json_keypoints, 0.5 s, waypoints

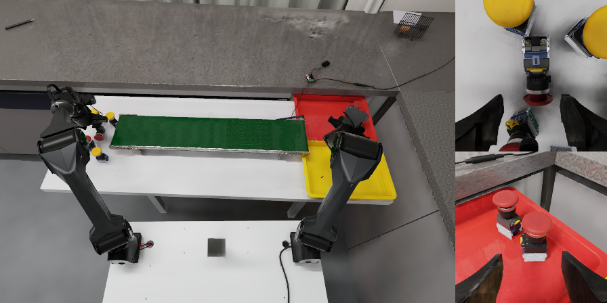R 436 -533 82, 63 -64 -44, -69 -72 6, 54. L 433 489 78, 18 7 -98, 4 -100 -7, 48. Camera -153 -37 896, 50 0 -87, -1 -100 0
{"right": {"points": [360.2, -456.7, 134.7, 461.5, -506.7, 79.8, 411.0, -560.0, 84.6]}, "left": {"points": [411.1, 479.8, 195.7, 434.3, 455.0, 75.8, 431.4, 522.5, 80.4]}}

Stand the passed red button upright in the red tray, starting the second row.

{"right": {"points": [360.4, -456.7, 134.7, 462.0, -506.1, 79.7, 410.8, -560.3, 84.5]}, "left": {"points": [415.2, 477.3, 183.6, 433.6, 448.8, 63.5, 430.0, 517.0, 66.2]}}
